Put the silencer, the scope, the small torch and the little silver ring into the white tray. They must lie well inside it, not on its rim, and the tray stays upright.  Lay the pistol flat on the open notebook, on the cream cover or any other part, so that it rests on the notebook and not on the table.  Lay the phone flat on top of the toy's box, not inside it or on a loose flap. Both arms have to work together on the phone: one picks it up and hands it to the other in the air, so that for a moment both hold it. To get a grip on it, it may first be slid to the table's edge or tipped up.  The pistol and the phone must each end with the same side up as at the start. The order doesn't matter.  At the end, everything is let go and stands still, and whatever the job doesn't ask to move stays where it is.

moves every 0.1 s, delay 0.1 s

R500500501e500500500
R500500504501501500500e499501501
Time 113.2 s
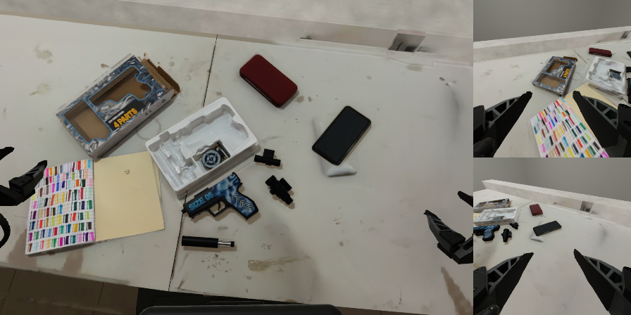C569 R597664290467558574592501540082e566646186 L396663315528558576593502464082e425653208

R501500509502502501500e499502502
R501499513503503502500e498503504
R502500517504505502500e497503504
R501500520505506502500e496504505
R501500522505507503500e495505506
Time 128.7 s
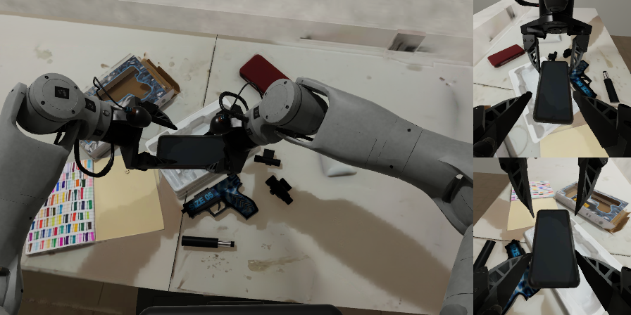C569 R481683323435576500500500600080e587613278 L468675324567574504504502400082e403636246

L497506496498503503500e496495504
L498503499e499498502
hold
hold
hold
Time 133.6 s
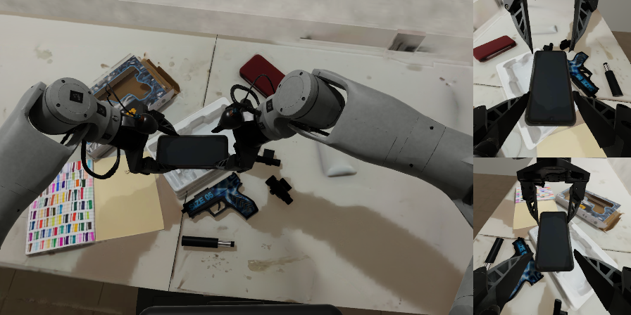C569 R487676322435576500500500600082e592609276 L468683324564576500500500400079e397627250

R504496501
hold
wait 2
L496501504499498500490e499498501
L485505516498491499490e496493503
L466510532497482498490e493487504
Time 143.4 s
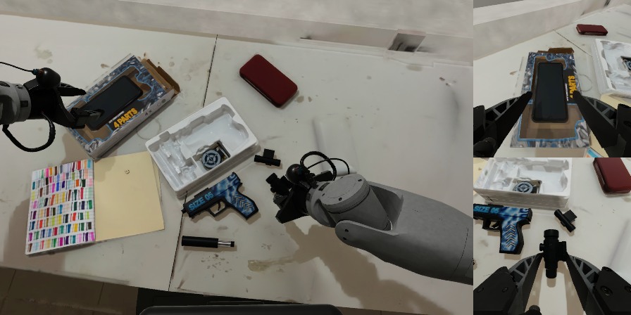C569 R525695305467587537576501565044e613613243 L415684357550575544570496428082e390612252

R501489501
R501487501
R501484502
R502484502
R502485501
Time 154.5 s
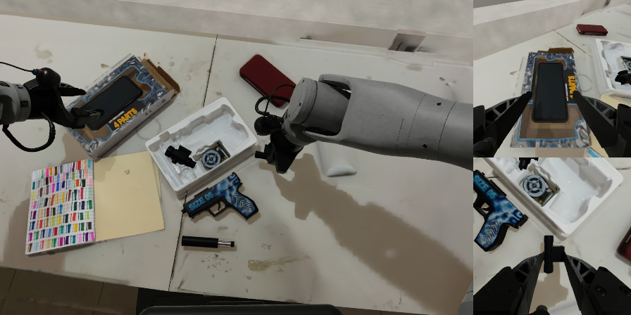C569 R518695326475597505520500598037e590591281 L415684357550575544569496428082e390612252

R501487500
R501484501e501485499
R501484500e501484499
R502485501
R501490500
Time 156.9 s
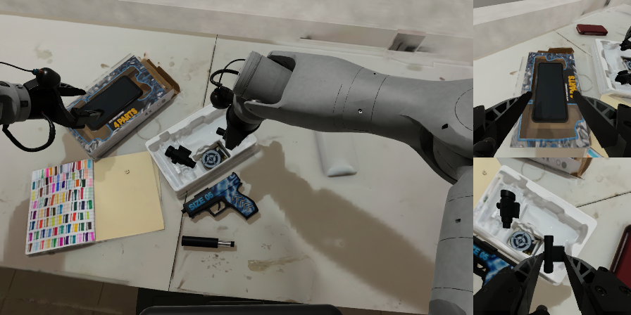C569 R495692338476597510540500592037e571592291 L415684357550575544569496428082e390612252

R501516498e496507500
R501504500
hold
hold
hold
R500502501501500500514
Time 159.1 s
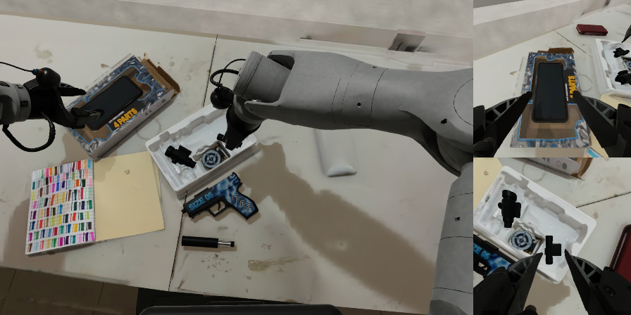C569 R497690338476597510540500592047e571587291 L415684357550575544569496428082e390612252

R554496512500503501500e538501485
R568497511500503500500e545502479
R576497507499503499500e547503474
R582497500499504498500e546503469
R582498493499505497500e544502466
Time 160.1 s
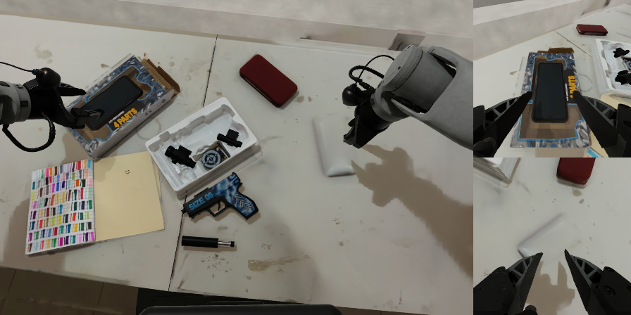C569 R566688336485598509550500587047e606589266 L415684357550575544569496428082e390612252

hold
hold
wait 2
L504500497500503501500e499498500
L514501488499510506500e496492499
L525503474498518511500e493485496
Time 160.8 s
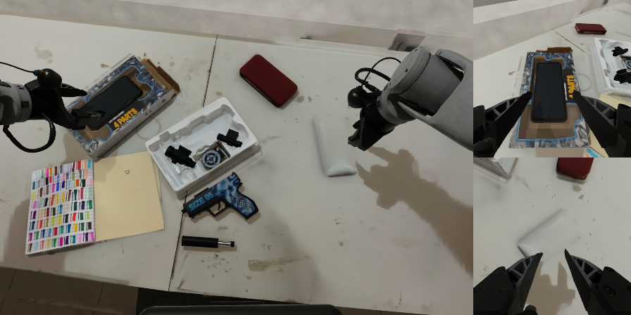C569 R567688335485598509550500587047e608589264 L416684356550576542567497426082e389611252

L531505460497523513500e490480493
L530509447496526514500e489477490
L527512438495526512500e489477488
L522512437495523510500e490480487
L515510446495517507500e493484488
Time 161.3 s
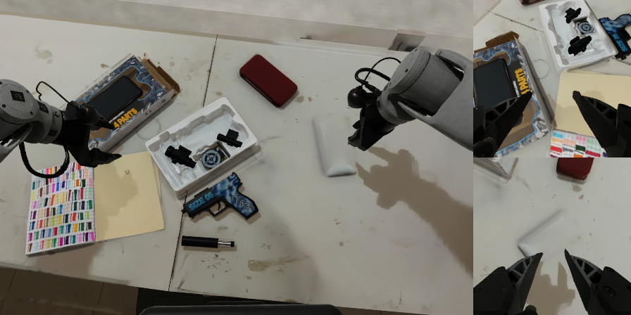C569 R567688335485598509550500587047e608589264 L430690330543589516530502405082e385602249

L510505466497510503500e496490492
L503501487499504501500e498496497
L500499498
hold
hold
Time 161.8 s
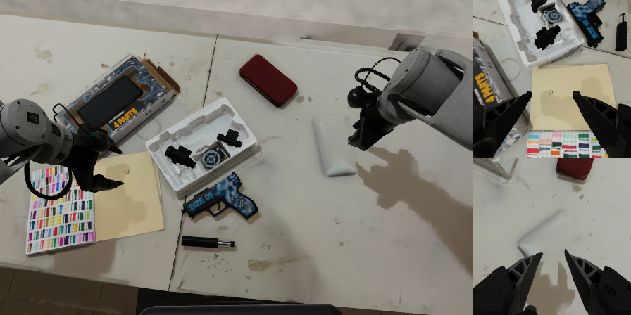C569 R567688335485598509550500587047e608589264 L434692318541591507517500402082e383599246

hold
L500504500500500501460
L500507500500500500460
L501509500500500500461
L500509499500500500479
L501509499500500500492
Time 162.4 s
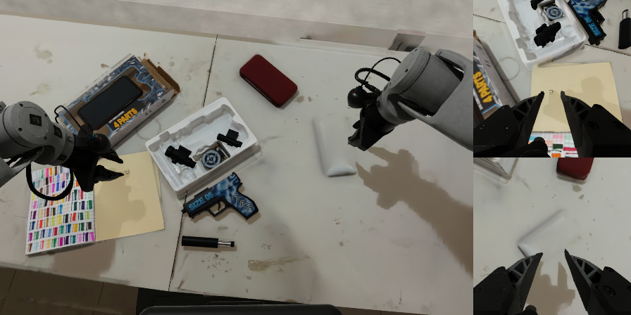C569 R567688335485598509550500587047e608589264 L434694318540591507517500401033e383599246

L500508500
L501507500
L500507500
L500507500
L500506500
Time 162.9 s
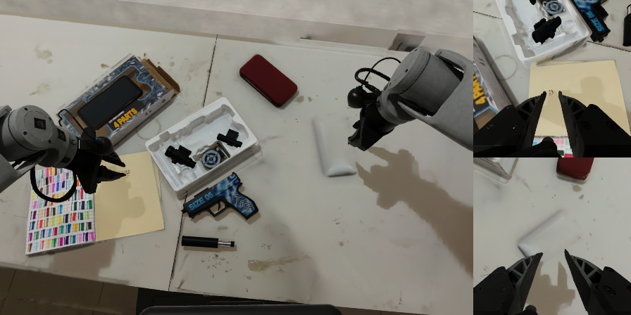C569 R567688335485598509550500587047e608589264 L434697318540591507517500401029e384600247

L501506500
L500506500
L500505499
L500505500
L501505500
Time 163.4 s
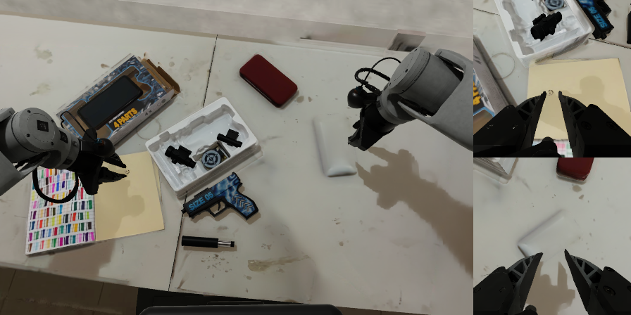C569 R567688335485598509550500587047e608589264 L434699318540591507517500401029e384601248

L500506500
L500506500
L500506499
L500504499
L500503499
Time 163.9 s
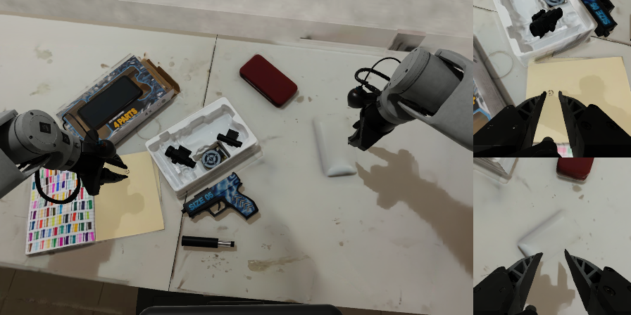C569 R567688335485598509550500587047e608589264 L434701318540591507517500401029e384602248

L500503499
L500503499
L500503499
L500503499
L500503499
L500503499
L500503499
L500503499
L500503499
L500503499
L500503499
L500503499499500500472
L500503499499500500472
L500503498499500500486
L501503497499500500492
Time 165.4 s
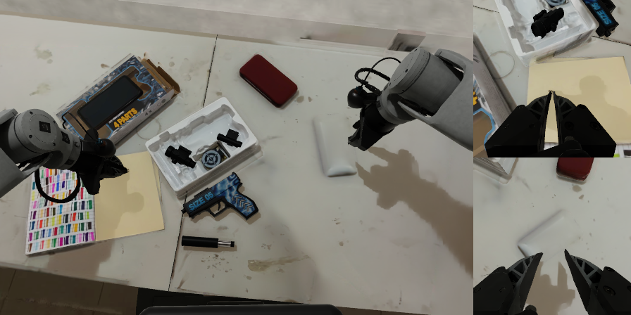C569 R567688335485598509550500587047e608589264 L434701319540591508517501401009e385602248

L501503497499500500492
L501503497499500500492
L501497497
L501491497
L500486500
L499483503
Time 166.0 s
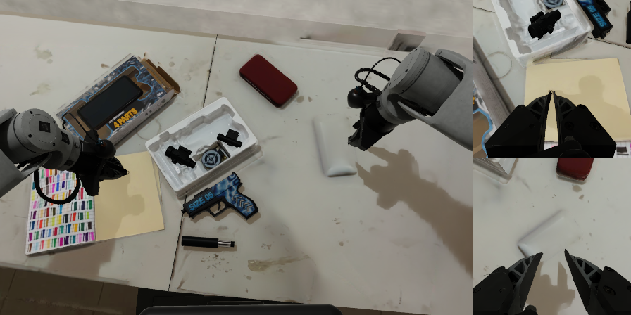C569 R567688335485598509550500587047e608589264 L434699317540591506517499401009e384601248

L500483503
L500488502
L500488502
L500485502
L500483503
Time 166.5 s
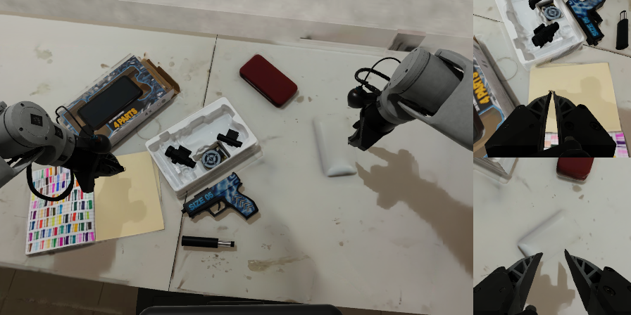C569 R567688335485598509550500587047e608589264 L434693317540591506517499401009e383599246

L500483503
L499483502
L500487502
L500494502
L500497502
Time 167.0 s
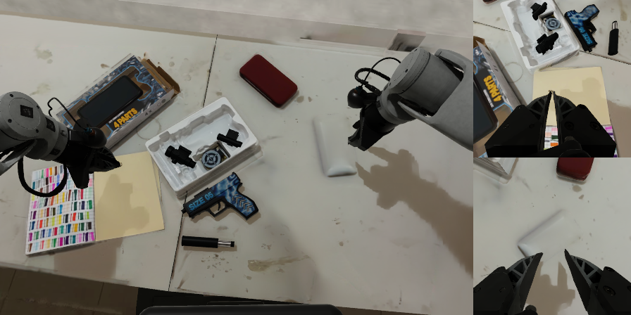C569 R567688335485598509550500587047e608589264 L434687318540591506517499401009e382597244

L500498502
L500498502
L500498502
L500498502
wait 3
L509501506e502502506
L534503520501497498492e509508522
L564504533501496497492e518514540
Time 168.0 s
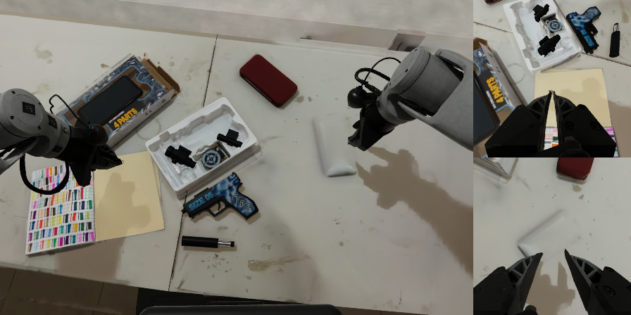C569 R567688335485598509550500587047e608589264 L437686320541591508519500402009e384597248

L582503534500497498492e528515552
L586501529501498500492e534512553
L573500520500500502492e533507545
L548499510e524504530
L520499504e510501512
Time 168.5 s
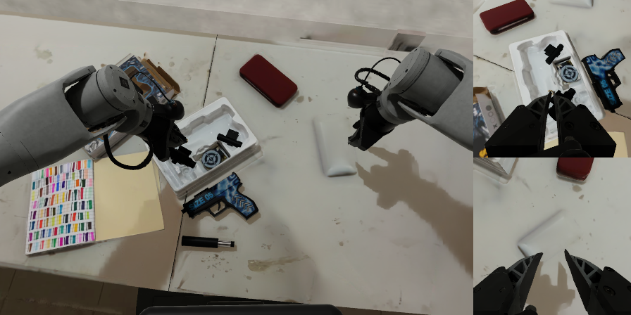C569 R567688335485598509550500587047e608589264 L473687333540591510525499403009e396603268

L503501501
hold
hold
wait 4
L501510500e502504501
L501529500500499501492e507512503
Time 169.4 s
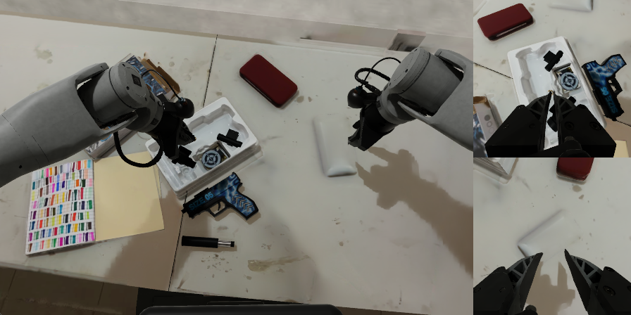C569 R567688335485598509550500587047e608589264 L475688334540591510525500403009e399603271

L500535497e507515502
L501521495e504509501
L500506497
L500501499
hold
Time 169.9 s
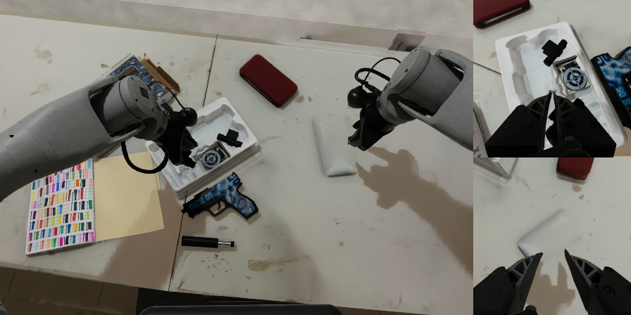C569 R567688335485598509550500587047e608589264 L476697334539591510526500403009e401607272

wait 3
L500502499500500500514
L500504499500500500512
L500503499500500500509
hold
L500494500
L500488500
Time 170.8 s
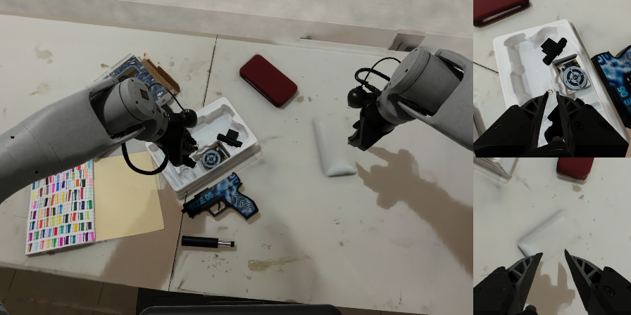C569 R567688335485598509550500587047e608589264 L475698333539591510526500403020e401607271

L501484501
L501483502
L500487501
L500487501
L500486500
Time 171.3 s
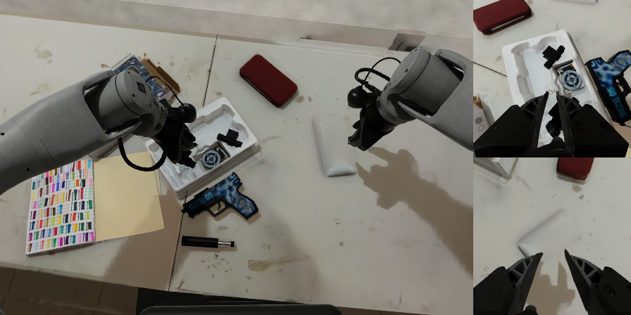C569 R567688335485598509550500587047e608589264 L475691333539592510526500403020e400605271

L501483501
L500483501
L500487501
L500494502
L501498501
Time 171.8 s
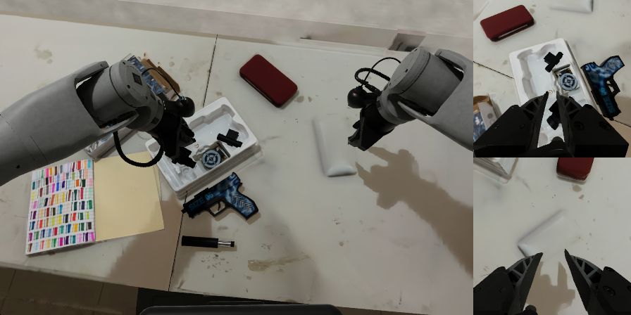C569 R567688335485598509550500587047e608589264 L475686334539591510526500403020e398602270

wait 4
L500499497e498499498
L499501486501503501500e494496494
L497505472502507502500e489492489
L497507458502510502500e485489485
L498506447502512501500e483487481
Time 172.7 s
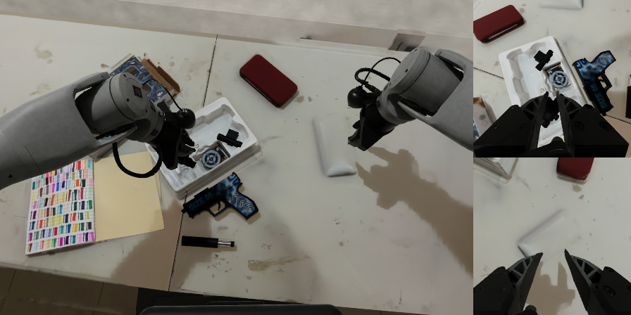C569 R567688335485598509550500587047e608589264 L476687325539592509519502402020e395600267

L501503437501512500500e482486477
L504500431500511498500e482486475
L510496430499510495500e484487474
L512492433498509494500e486490475
L514488442498507494500e489492477
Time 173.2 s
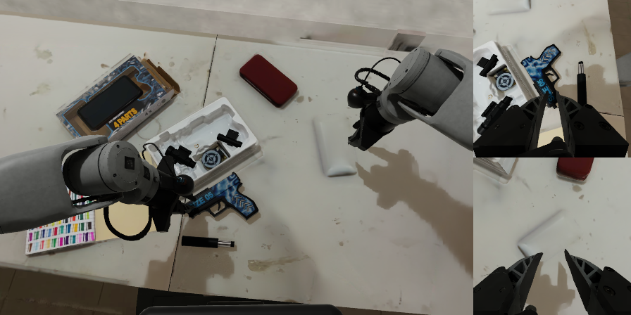C569 R567688335485598509550500587047e608589264 L478687292544590501498502400020e387594257

L513488456498504494500e492494482
L508492473499502496500e495496488
L502497490e498498494
L501499498
hold
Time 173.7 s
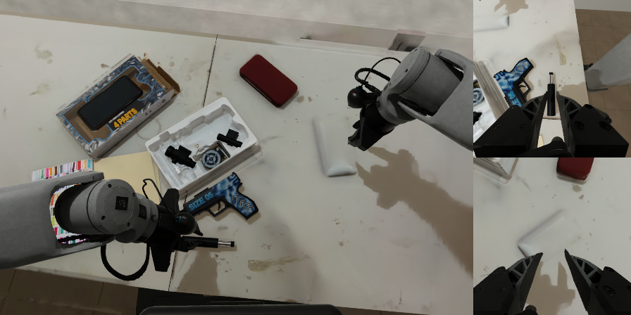C569 R567688335485598509550500587047e608589264 L482683276550587496493499400020e384592250

hold
hold
L502500499500501500524
L503500499500501500524
L503500499500500500513
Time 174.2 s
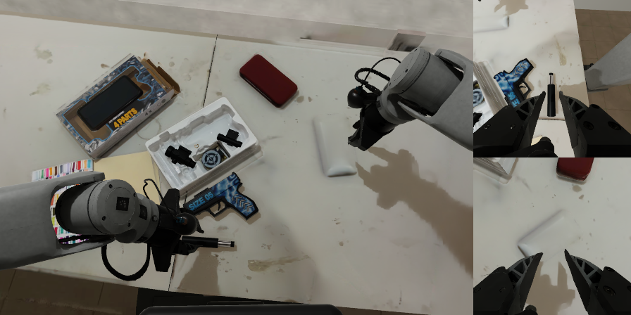C569 R567688335485598509550500587047e608589264 L483683276550587496492500400042e384592251

hold
hold
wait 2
L500518501e504506507
L500552502e511519521
L498562496e514523523
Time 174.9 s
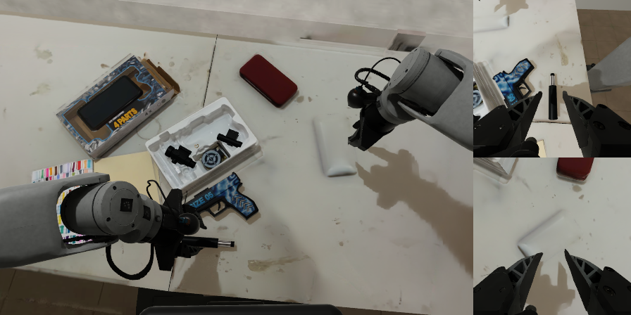C569 R567688335485598509550500587047e608589264 L484688277551586498493501400044e385593253

L498536490e508514512
L499510494
hold
hold
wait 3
L500500501500500500463
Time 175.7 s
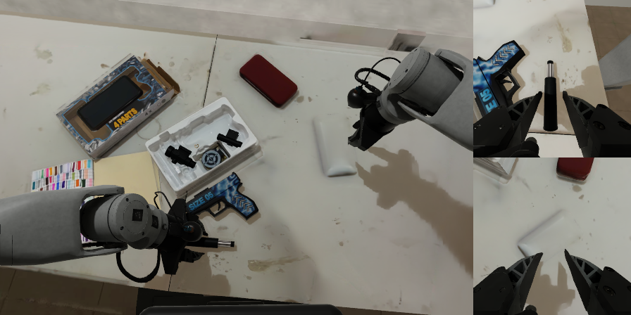C569 R567688335485598509550500587047e608589264 L483701275550587496493500400044e388599258

L500500500500500500463
L500500500500500500478
L501500500500500500485
L501500500500500500485
L500499500500500500485
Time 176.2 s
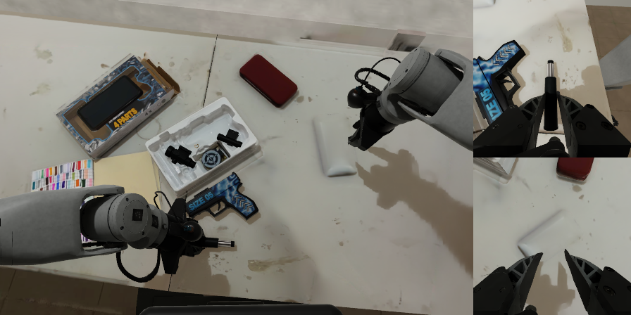C569 R567688335485598509550500587047e608589264 L483701276550587496493500400022e388598257

L500493500
L500488500
L501484500
L500484501
L500484501
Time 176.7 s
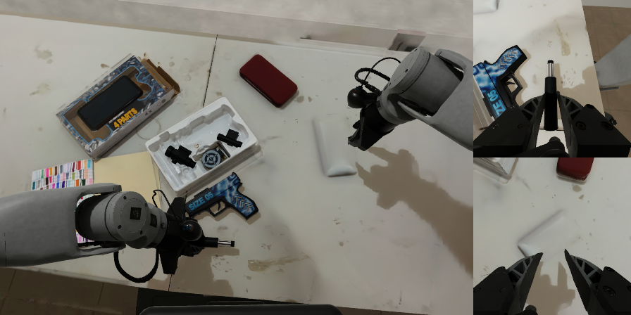C569 R567688335485598509550500587047e608589264 L483696275550587496493500400022e387597256

L500484501
L501488501
L500488501
L500486500
L500484501
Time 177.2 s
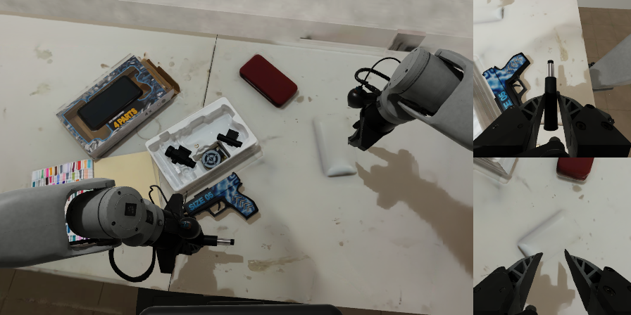C569 R567688335485598509550500587047e608589264 L483690275550587496493500400022e385594253

L501484501
L501484501
L500484500
L500489501
L500495501
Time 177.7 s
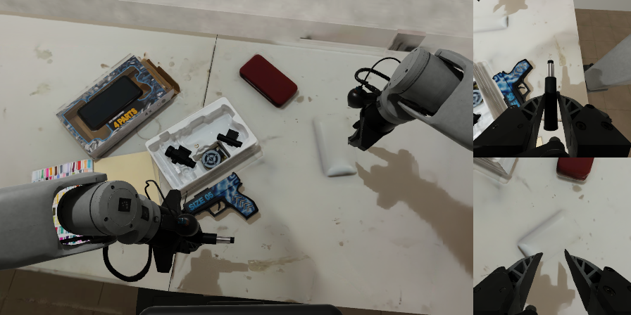C569 R567688335485598509550500587047e608589264 L483683276550587496493500400022e384592251

L500498500
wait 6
L499502508501499501490e501501502
L496506533502493502490e504505510
L493511563504486503490e509511519
L492512585505481504490e514518525
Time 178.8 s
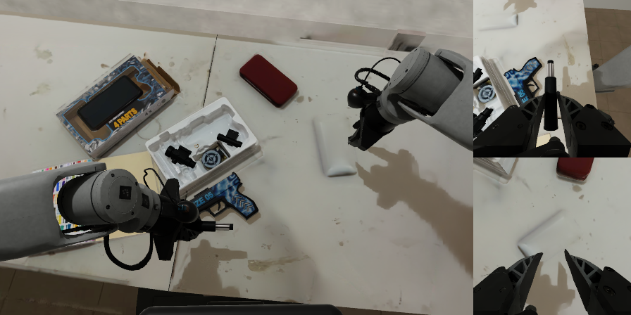C569 R567688335485598509550500587047e608589264 L482683286548588502500502400022e385593253

L495509595504477502490e519524528
L498505595502474499490e522529527
L498503585499473496490e523531523
L499504568497475494490e522530517
L498506548496480495490e518526512
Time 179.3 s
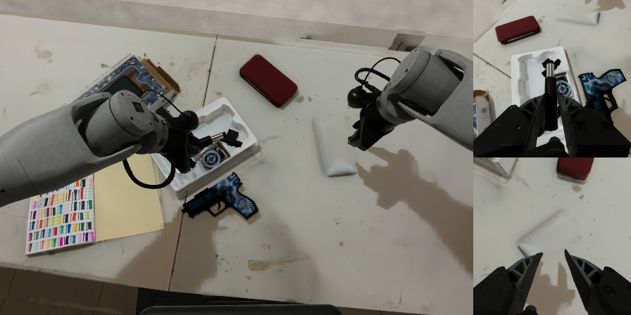C569 R567688335485598509550500587047e608589264 L479685332542587525544505410022e394604265

L499506526497488497490e512517506
L501505509499496498490e505508502
L501503501
L500502500
hold
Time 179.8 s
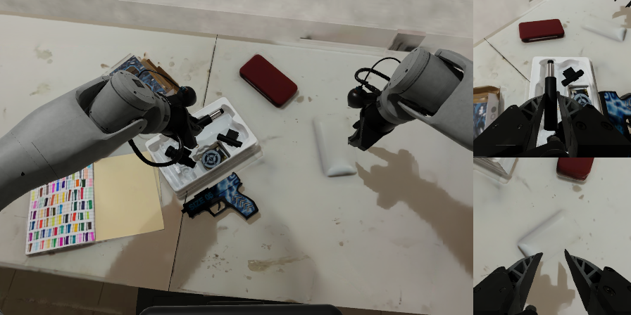C569 R567688335485598509550500587047e608589264 L479686342542586529557500418022e399611267

hold
L500511500e503505501
L500530500e507512502
L500536498e508514502
L500523495e505508501
L501507498
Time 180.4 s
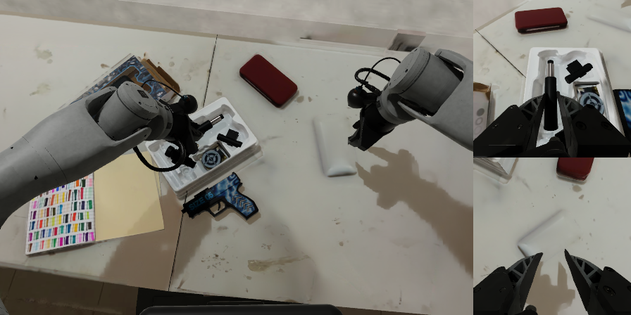C569 R567688335485598509550500587047e608589264 L479696343541586529557500418022e401614268

hold
hold
hold
L500502500500500500514
L500503500500500500511
L500503499500500500508
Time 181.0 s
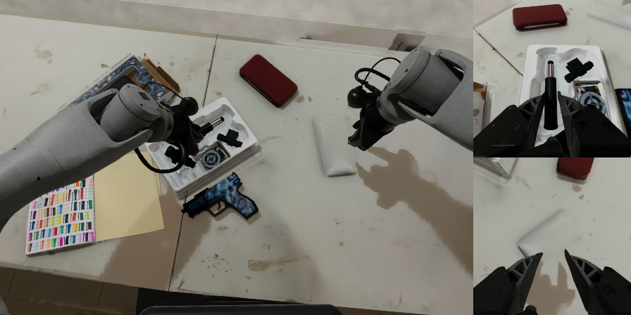C569 R567688335485598509550500587047e608589264 L479697343542586529557500418029e401615268

L500502499
L500495499
L500489500
L499484501
L499484501
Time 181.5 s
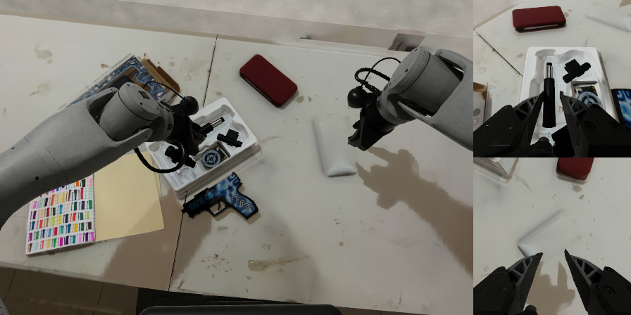C569 R567688335485598509550500587047e608589264 L479695342542586528557500418033e401614268

L499484501
L499486502e497487504
L499492502e498489504
L498496502
hold
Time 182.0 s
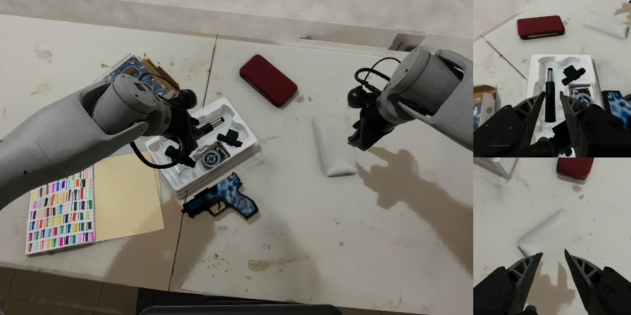C569 R567688335485598509550500587047e608589264 L479689342542586528557500418033e399610268

hold
hold
L505500498500502501500e502500502
L521498491501509500500e506498507
L542496480503520499500e511496514
L554496468503529501500e516494519
